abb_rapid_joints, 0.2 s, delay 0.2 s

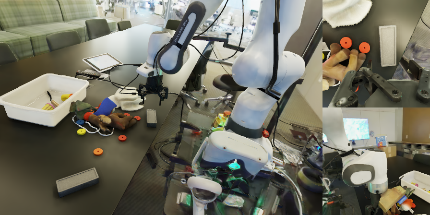R joints -48 15 24 -149 -23 162 -111, 399 -150 114, -1 -1 -100, -96 -29 1, 76. Camera 182 641 604, 17 -83 -52, -95 -28 14
MoveAbsJ [-48.5,15.1,23.7,-149.4,-22.9,162.1,-111.3], vmax, fine, tool0;
g_MoveTo 76.2;

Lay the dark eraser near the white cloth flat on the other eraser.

MoveAbsJ [-49.5,18.5,21.9,-148.0,-26.2,163.9,-114.9], vmax, fine, tool0;
g_MoveTo 76.0;
